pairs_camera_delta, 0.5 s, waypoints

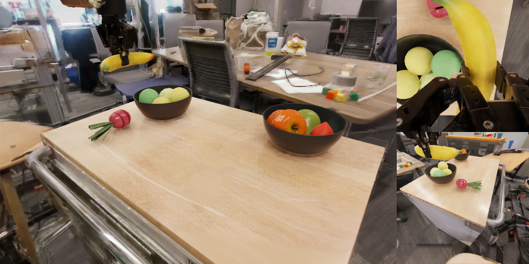R -214 -199 666, 3 88 47, -79 -27 55, 32. Camera 292, -3 -88 -47

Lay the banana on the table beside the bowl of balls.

position x=-38 y=+40 z=+55 rotation rx=-0.1 ry=+7.8 rz=+4.3 grip=-32
